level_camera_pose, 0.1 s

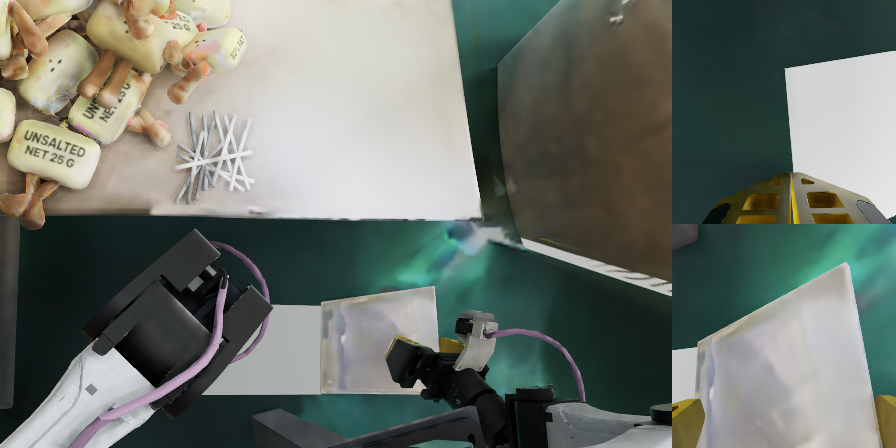R 392 969 3, -28 75 60, 92 38 -4, 86. L 79 1027 5, 33 94 -3, 94 -33 -6, 0. Camera 710, 26 95 17, 96 -26 0
R598742251472575560592538496086 L520757251533594497594467494000

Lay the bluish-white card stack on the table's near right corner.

R592738250459571557585553495086 L519758251534594497594466493000
